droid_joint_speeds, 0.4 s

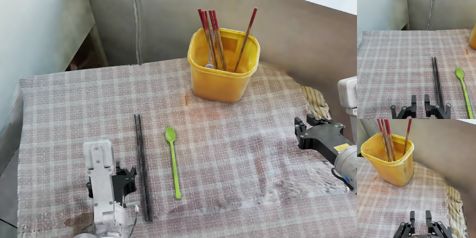R joints -1 66 -26 -129 79 22 -39, 437 -239 159, 81 15 -57, 15 -99 -4, 19. L joints 7 23 29 -128 -48 43 56, 413 144 107, 81 1 -58, 1 -100 0, 14. Camera 140 52 853, 44 -6 -90, -14 -99 0

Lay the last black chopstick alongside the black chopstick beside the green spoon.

done
